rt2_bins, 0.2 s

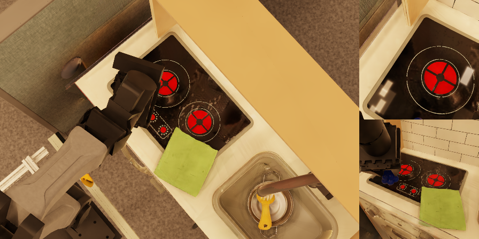R 244 76 113, 50 29 -82, 50 -87 -1, 34. Camera 162 -168 1344, 10 13 -99, 75 -66 -1

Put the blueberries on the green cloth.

0 128 128 128 128 128 128 149
